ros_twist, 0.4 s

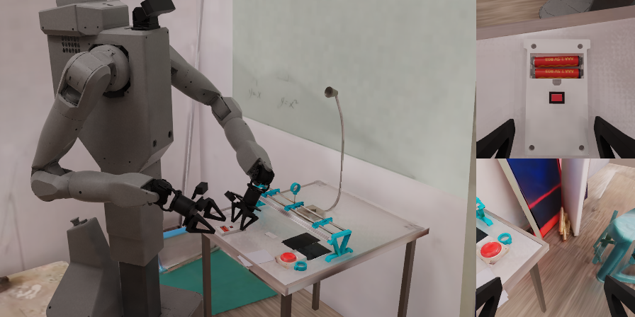R 446 -252 200, 93 0 -37, 0 -100 -1, 89. L 392 98 24, -35 -36 -86, -71 70 0, 70. Camera 994 -1602 950, -31 89 -34, 94 33 0

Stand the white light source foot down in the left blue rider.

right_twist: {linear: {x: 0.000, y: 0.000, z: 0.000}, angular: {x: 0.00, y: 0.00, z: 0.00}}
right_gripper: {position: 0.089}
left_twist: {linear: {x: 0.003, y: 0.002, z: -0.005}, angular: {x: 0.00, y: -0.01, z: 0.01}}
left_gripper: {position: 0.063}
